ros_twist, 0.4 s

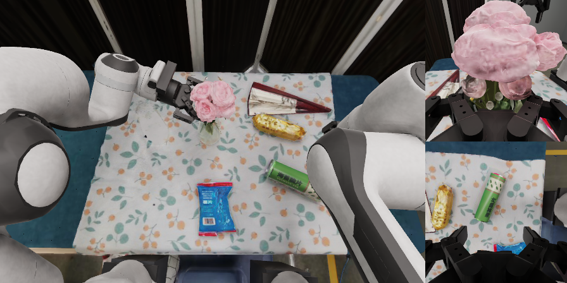R 334 -257 306, -1 -2 -100, -100 -1 1, 85. L 518 30 225, -21 -94 -26, -98 22 0, 73. Camera 156 2 854, 37 2 -93, 6 -100 1

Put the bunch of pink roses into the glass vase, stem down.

right_twist: {linear: {x: 0.000, y: 0.000, z: 0.000}, angular: {x: 0.00, y: 0.00, z: 0.00}}
right_gripper: {position: 0.085}
left_twist: {linear: {x: 0.001, y: 0.019, z: 0.011}, angular: {x: 0.00, y: 0.00, z: 0.00}}
left_gripper: {position: 0.085}
